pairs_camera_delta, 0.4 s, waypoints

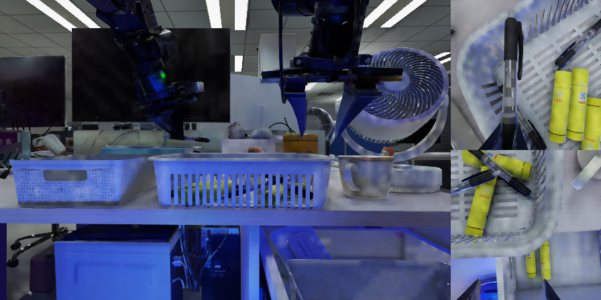R 133 -29 355, 4 88 46, 99 1 -11, 45. L -101 -34 539, 31 85 43, 78 3 -62, 9. Camera 103, 0 -100 -2

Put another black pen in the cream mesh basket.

R: position x=-44 y=-13 z=+58 rotation rx=-12.0 ry=+8.7 rz=+0.3 grip=+2 | L: position x=-114 y=+2 z=-15 rotation rx=-3.3 ry=-27.2 rz=-0.5 grip=-9
